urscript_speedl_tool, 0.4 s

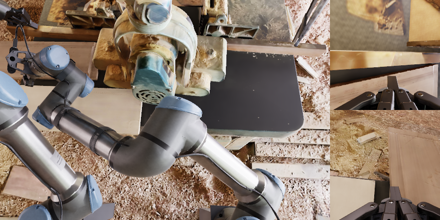R -579 795 459, -75 63 19, 4 -23 97, 0. L -570 776 674, 55 83 11, 83 -55 -4, 0. Camera 878, -3 94 35, 100 3 0

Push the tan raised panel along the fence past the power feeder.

speedl(in_tool([0.000, 0.000, 0.000, 0.00, 0.00, 0.00]), a=5) # right
rq_move(254) # right
speedl(in_tool([-0.001, 0.000, 0.001, 0.00, 0.00, 0.00]), a=5) # left
rq_move(255) # left
